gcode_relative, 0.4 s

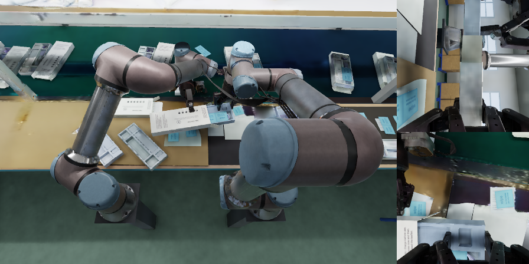R 396 -156 138, -7 7 -100, 16 -98 -8, 57. L 380 0 122, -99 -17 0, 0 1 100, 33. Camera -175 -5 930, 49 -3 -87, -1 -100 2

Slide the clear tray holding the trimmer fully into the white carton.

T1 G91 G1 X-1.2 Y6.5 Z-0.2 A0.0 B0.0 C0.0 S29.8
T2 G91 G1 X0.0 Y0.0 Z0.0 A0.0 B0.0 C0.0 S0.0
